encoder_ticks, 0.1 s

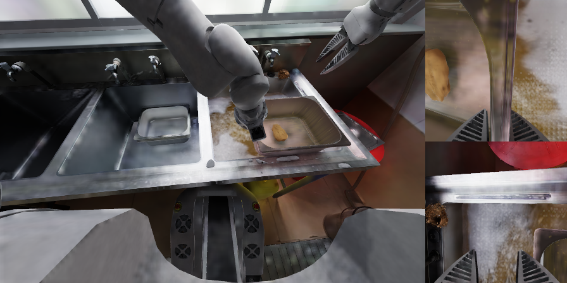R joints 103 -1 147 -92 -96 -38 -39, 565 -402 193, 32 3 -95, -94 -9 -32, 49. L joints -71 11 121 -134 -13 39 -34, 401 -145 23, 38 -33 -86, -7 92 -38, 23. Base. Head 0 57. Camera 44 25 449, 55 0 -84, 0 -100 0
3225,2034,3720,998,954,1619,1603,49,1240,2179,3421,520,1903,2488,1667,23,0,0,2048,2048,2700

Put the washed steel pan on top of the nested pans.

3225,2034,3720,998,954,1619,1603,50,1186,2248,3404,492,1889,2429,1638,0,0,0,2048,2048,2698
